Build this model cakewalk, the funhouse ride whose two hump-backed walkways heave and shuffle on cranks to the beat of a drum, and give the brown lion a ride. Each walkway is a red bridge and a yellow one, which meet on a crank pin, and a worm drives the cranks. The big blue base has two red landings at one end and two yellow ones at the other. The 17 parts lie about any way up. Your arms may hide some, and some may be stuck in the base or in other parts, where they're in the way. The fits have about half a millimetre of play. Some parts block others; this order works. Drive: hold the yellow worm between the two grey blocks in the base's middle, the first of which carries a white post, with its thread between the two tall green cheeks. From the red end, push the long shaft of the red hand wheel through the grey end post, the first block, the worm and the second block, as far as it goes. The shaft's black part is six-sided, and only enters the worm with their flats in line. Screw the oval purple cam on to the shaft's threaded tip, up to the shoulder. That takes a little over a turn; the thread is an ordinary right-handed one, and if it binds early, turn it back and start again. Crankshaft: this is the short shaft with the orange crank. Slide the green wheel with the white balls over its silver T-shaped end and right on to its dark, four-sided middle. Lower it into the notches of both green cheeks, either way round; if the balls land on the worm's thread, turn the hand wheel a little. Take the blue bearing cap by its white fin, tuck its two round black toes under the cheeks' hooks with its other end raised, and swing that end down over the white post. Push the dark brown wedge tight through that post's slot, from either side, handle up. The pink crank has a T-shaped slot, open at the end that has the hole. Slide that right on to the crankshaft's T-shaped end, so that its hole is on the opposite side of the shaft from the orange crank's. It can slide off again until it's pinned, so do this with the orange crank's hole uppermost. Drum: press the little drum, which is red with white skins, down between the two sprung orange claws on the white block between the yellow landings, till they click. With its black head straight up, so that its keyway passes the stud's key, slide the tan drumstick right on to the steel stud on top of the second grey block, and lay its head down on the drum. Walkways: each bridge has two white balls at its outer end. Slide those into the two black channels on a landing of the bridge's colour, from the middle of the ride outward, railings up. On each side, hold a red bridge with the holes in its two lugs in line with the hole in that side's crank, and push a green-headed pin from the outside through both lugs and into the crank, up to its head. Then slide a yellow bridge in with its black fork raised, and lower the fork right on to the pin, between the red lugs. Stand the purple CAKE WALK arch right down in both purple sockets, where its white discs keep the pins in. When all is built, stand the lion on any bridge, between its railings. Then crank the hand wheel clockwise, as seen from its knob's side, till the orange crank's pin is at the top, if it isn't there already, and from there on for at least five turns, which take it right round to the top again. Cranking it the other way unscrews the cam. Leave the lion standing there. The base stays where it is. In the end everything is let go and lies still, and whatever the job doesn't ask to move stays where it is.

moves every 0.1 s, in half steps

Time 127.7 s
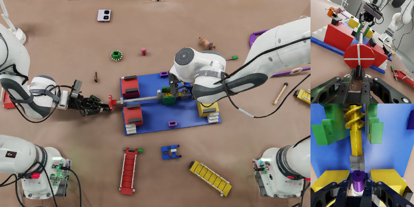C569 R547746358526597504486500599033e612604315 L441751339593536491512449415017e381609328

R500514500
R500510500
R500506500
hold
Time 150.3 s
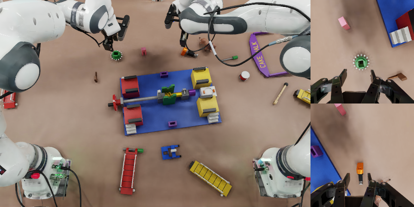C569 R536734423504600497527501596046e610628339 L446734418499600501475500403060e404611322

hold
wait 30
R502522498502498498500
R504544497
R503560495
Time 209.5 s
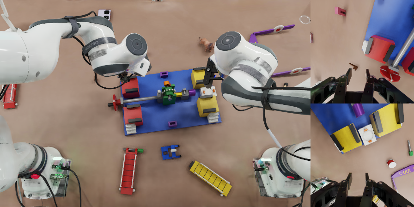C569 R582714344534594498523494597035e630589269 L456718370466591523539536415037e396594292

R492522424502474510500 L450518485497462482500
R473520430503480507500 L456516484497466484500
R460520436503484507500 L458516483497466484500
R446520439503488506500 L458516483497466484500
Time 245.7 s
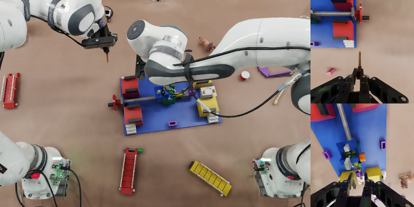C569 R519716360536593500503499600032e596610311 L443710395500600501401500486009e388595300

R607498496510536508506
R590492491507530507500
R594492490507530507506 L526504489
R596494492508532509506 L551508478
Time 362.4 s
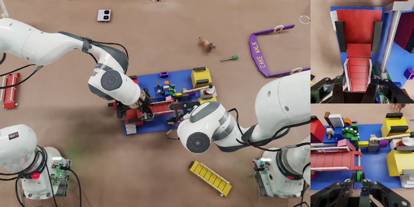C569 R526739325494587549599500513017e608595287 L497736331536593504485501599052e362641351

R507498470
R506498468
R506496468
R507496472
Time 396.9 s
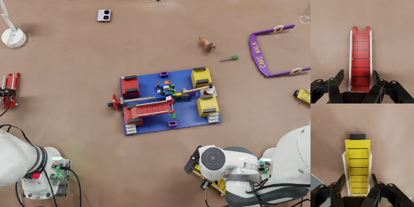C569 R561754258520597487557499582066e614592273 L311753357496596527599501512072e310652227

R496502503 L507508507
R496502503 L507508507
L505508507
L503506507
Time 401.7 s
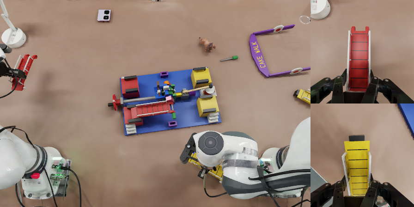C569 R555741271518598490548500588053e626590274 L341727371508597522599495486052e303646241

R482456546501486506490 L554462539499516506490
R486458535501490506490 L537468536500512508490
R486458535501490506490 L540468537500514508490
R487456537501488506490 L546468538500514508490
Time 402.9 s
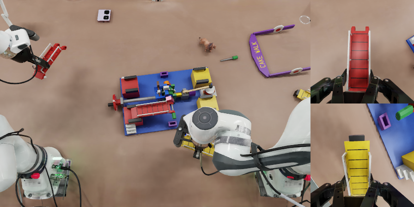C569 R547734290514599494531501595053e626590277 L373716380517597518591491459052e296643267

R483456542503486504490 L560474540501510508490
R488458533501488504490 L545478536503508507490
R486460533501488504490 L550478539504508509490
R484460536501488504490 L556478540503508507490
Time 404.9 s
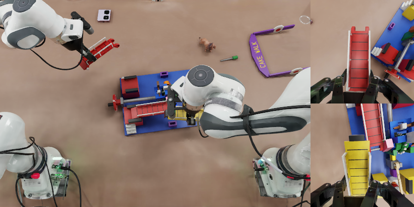C569 R535722322505600500500500600053e624590281 L430709386528596509565488425052e310638315

R471472542500486502490 L580492536513514502490
R474476533500490502490 L562494535511512502490
R474476533500488500490 L566494534513512502490
R472476536500488500490 L570496536514514501490
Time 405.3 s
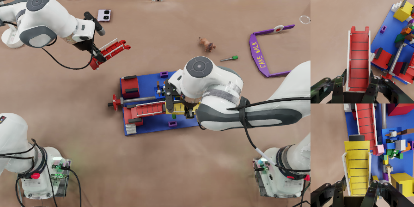C569 R532719328503600501493499600053e623591283 L441709385531595507558487420052e315638323

R471472540500486502490 L582496535514516501490
R474476533500488502490 L564496537514512501490
R480486522500492500490 L569496534516514501490
R482496514 L571498533518516501490
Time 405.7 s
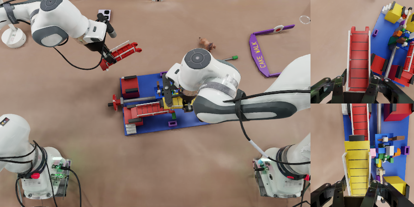C569 R530718334502600502488498599053e621591284 L453710384533594505550487414052e322638330

R483502507498496500490 L581500532520520498490
R485502505 L564500535518514501490
R484502503 L567502532520516500490
R484502499 L571502529522518498490
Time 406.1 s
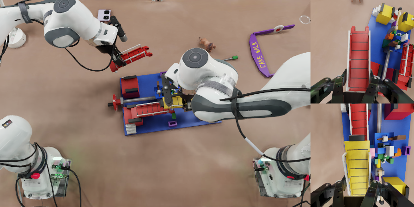C569 R530720335503600501486499599053e619592285 L464711381535593502540487409052e329639336

R481504497 L582504525524520496490
R481502495 L564502529522514496490
R481500495 L563504523520516496490
R483500495 L559502521522516496490
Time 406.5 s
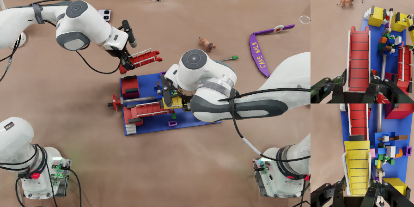C569 R530722336503600501486499599053e617592286 L475713379537593502530490405052e336640341

R483498495 L557502520521516494490
R483496495 L549500521519514494490
R483494495 L543500520517512495490
R485494495 L537500524517510493490
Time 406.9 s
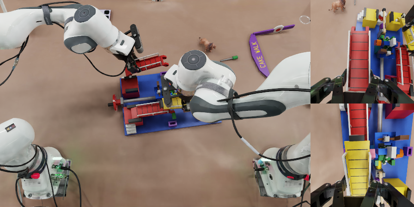C569 R530723336503600501486499599053e617592286 L481715376538592501522492403052e340640344

R485494495 L533498524517508493490
R485494495 L529498525515506493490
R485494495 L527496525515506493490
R485494495 L527496525513506493490
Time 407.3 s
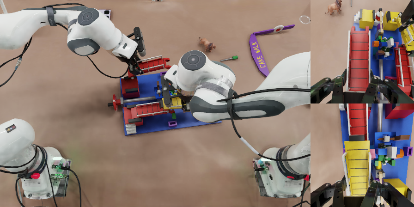C569 R530724336503600501486499599053e616592286 L484716374539592502517494402052e342641345

R485492495 L529496525513504492490
R485492495 L529496523513504492490
R485492495 L525494526513502492490
R485492495 L520492529513502493490
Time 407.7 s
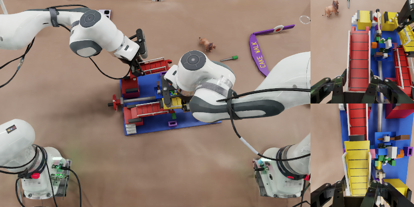C569 R530724336503600502486499599053e616592286 L486717373540592501514495401052e344641346

R484490493 L514490532513500493490
R484490493 L513490534511500494490
R486490492 L513490534511498494490
R486490492 L512490532511498494490
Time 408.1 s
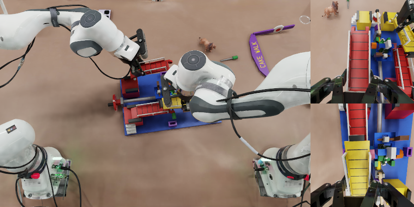C569 R529724336503600502486499599053e616592286 L486717373540591501514495401052e344642346

R486492492 L512490532511498494490
R488492492 L512492530511498494490
R490492492 L512492530511498494490
R490492490 L512490530511498494490
R490492490 L512490530511498494490
R490492490 L512490530511498494490
R490492490 L512490530511498494490
R490492490 L512490530511498494490
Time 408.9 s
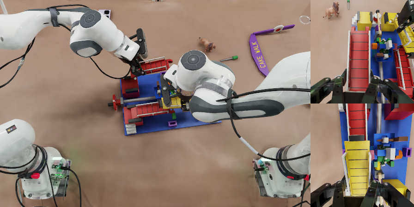C569 R529724336502600502486498599053e616592286 L487716374541591503514497401052e344642346

R490494492 L509492527509498494490
R495496493 L508496519506498497490
R497496496 L504498509
L503500506
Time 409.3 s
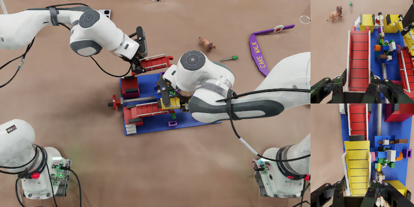C569 R528723336502600501486499599053e616592286 L487716377543590505514499401052e344642346

L503500504
L503500504
R501498496 L503498504
L503498504
L502498502
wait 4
R504510499
R506522499
R508530499
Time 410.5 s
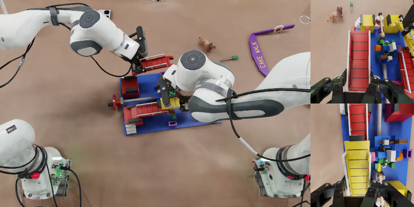C569 R528723335501600501486499599053e616593286 L488715377543590506514500401052e344642346

R508540500
R506536501
R508536500
R511532502
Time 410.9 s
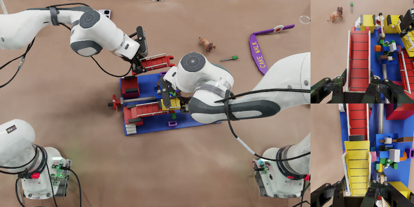C569 R528727335502600501486499599053e614593287 L488715377543590506514499401052e344642346

R510526500
R513522502
R514520501
R515518503
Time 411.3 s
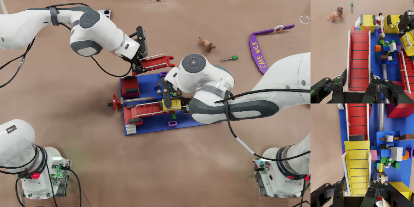C569 R530728336502600501486499599053e614593287 L488715377543590506514499401052e344642346

R515518503
R513516502
R513514502
R511512502
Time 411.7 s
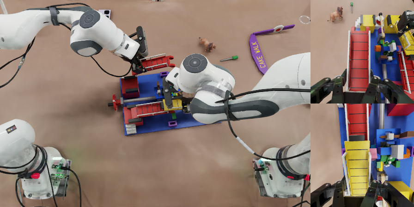C569 R531729336502600501486500599053e614593287 L488715377543590506514499401052e344642346

R510512500
R508510500
R508510500
R508510500
R508510500
R508510500
R506508501
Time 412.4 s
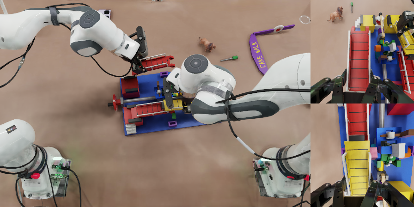C569 R531730336502600501486499599053e614593287 L488715377543590506514499401052e344642346

R504506501
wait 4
R502502498
R504502497
R506502497
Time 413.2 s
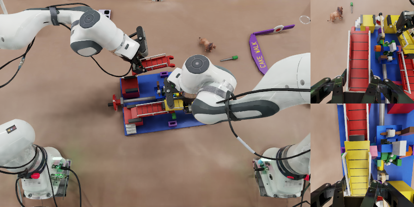C569 R532731336501600501487499599053e614593288 L488715377543590506514499401052e344642346

R508502499
R510500500
R512498500
R512498500
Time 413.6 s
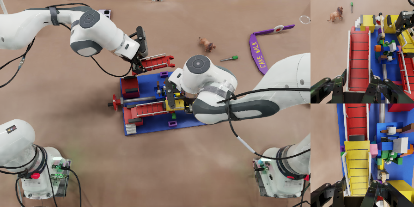C569 R533732337502600501487499599053e614593288 L488715377543590506514499401052e344642346

R512496498
R514496497
R518494499
R518494499
R518494499
R518494499
R518494499
R518494499
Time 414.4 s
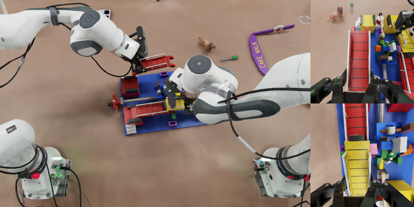C569 R533731337501600501487499599053e615593288 L488715377543590506514499401052e344642346

R518496497
R516498497
R512500498
R502498498
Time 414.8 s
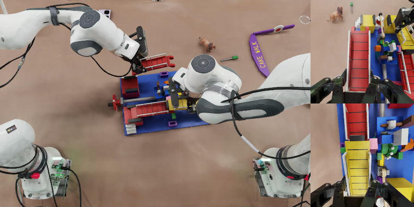C569 R536732337501600501487500599053e616593287 L488715377543590506514499401052e344642346

R493496497
R491496496
R491496496
R491496496
R491496496
R491496496
R491496496
R491496496
R498498498
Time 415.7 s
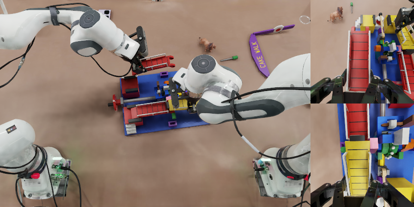C569 R537732337501600501486499599053e616592287 L488715377543590506514499401052e344642346

R504498501
R513500504500500498490
R519502505501500496490
R525502505
R530502507501500494490
R528502507
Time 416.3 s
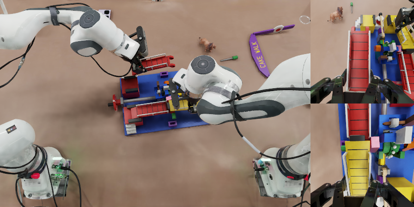C569 R538732337503600501485499599053e617592287 L488715377543590506514499401052e344642346

R532502508501502494490
R534502508501502494490
R530502509
R530502509
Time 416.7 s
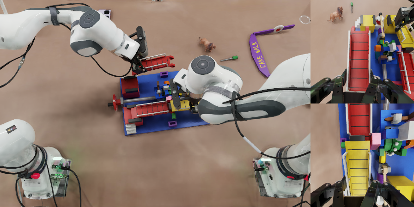C569 R539732337504600501484500599053e617592287 L488715377543590506514499401052e344642346

R528500509
R528500509
R524500508
R522500508
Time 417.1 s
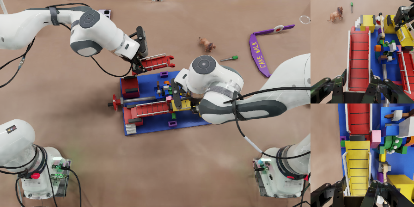C569 R541732337505600501484500599053e617592287 L488715377543590506514499401052e344642346

R520500506
R518500507
R518500507
R518500507
R518500507
R518500507
R518500507
R511500506
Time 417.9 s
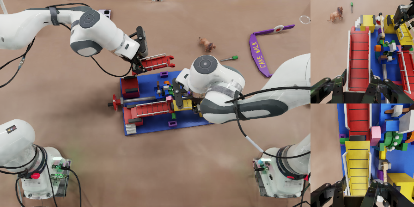C569 R543733338506600501485500599053e618592287 L488715377543590506514499401052e344642346

R505498505
hold
hold
hold
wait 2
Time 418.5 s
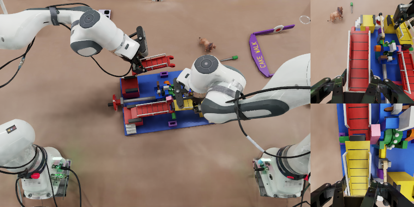C569 R543733338506600501485500599053e618592287 L488715377543590506514499401052e344642346

hold
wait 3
R498500502501502496490
R498502502
R496504503500502492490
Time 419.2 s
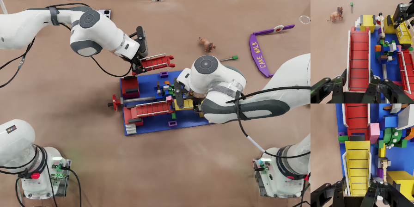C569 R544733338507600502486499599053e618592287 L488715377543590506514499401052e344642346

R494504503500500492490
R492506501500500490490
R490508502500498490490
R488510502500498490490
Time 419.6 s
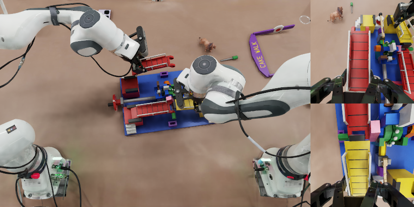C569 R545732338509600502486499599053e618592287 L488715377543590506514499401052e344642346

R486512503502498489490
R486514503500500490490
R484514503500500492490
R484516503501500494490
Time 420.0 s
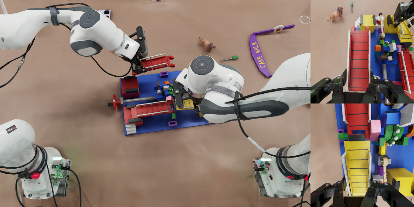C569 R545732338511599502486499599052e618592287 L488715377543590506514499401052e344642346

R484514503501500494490
R484514503
R484514503
R484514503
R484514503
R486514503
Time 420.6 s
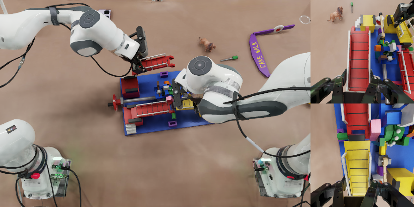C569 R545732338513599503487499599052e617592287 L488715377543590506515499401052e344642346

R486512503
R486510503
R488510500
R488508500
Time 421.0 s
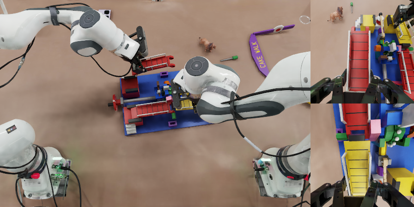C569 R544733338515599503487499599052e615593288 L488715377543590506515500401052e344642346

R488508500
R488508500
R488508500
R488508500
R488508500
R490508500
R490508502
R492506501
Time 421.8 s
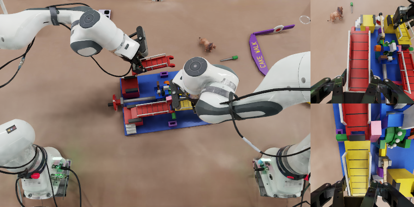C569 R544733338515599503486499599053e615593288 L488715377543590506515500401052e344642346

R494504501
R494504501
R494504501
R494504501
R494504501
R494502501
R496502501
R496502501
R496502501
R496502501
R496502501
R496502501
R496500501
R496500501
R496500501
R494502501
R492502500498500500490
R492504500500500498490
R492506500499500494490
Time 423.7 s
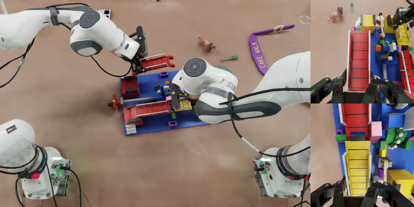C569 R543734338515599503486499599052e614593288 L488715377543590506515500401052e344642346

R492506500500500492490
R492508500500502488490
R494506499500502488490
R496506501501502486490
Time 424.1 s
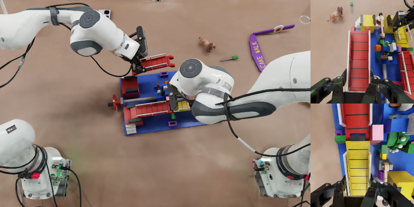C569 R542735338518598503486500599053e611594289 L488715377543590506515500401052e344642346

R502504502501502486490
R502502502501502486490
R502502502502502489490
R502502502502502489490
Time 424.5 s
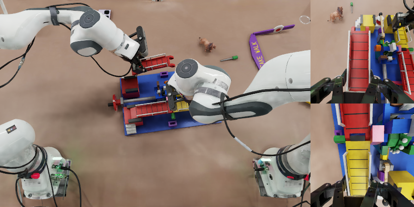C569 R542736338520598502486501599052e610595289 L488715377543590506515500401052e344642346

R502502502502502491490
R502502502502502491490
R502502502502502491490
R502502502502502491490
R502502502502502491514
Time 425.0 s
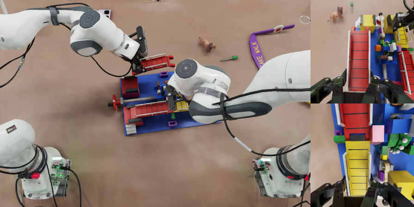C569 R542736338521598502486501599052e609595290 L488715377543590506515500401052e344642346

R502502502502502491512
R502502502502502491512
R502502502502502491510
R510500500500500492500
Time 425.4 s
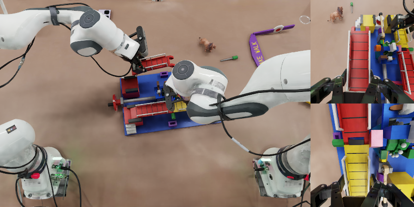C569 R540737338522598503486500599064e608596290 L488715377543590506515500401052e344642346

R516496499501500494500
R516490499
R516488497
R515486495
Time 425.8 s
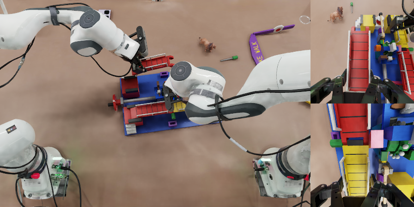C569 R540737339523597504486499599064e606596290 L488715377543590506515500401052e344642346

R515486495
R517486495
R517488495
R517488495
R511466496
R507444495
R509416502
R512396508498500500500
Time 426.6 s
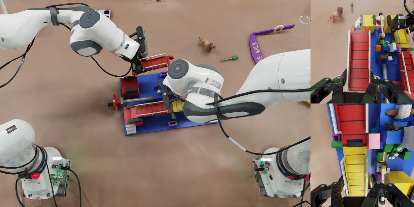C569 R539734339525597504486500599065e607596290 L488715377543590506515500401052e344642346

R518392509
R537408532497498507493
R555428553496494511493
R571446574496494513493
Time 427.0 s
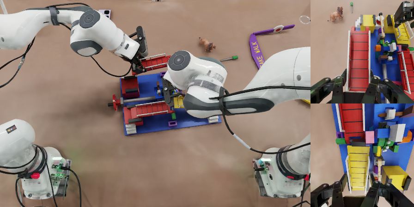C569 R540726340525597502486501599058e611594289 L488715377543590506515500401052e344642346

R573460574498494511500
R587464596500494510500 L513506492
R604468619502494510500 L526512485
R601470617504494509500 L526512485
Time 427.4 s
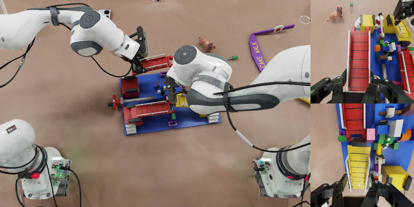C569 R542724340522598498485505599058e614593288 L488715376543590506514499401052e344642346

R597472616507494507500 L524512487
R595476616509496504500 L517512495
R591480615509496502500 L513510502
R597484602503498506500 L522514498
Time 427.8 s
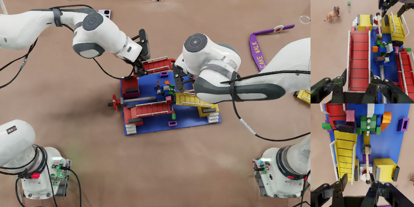C569 R551723354522598502485501599057e617593290 L490717374542590505513499401052e346642347

R564486549499494506500 L522512500
R556488536499492506494 L528520497
R562488537497492507494 L529528494
R575490551498492509494 L531534494
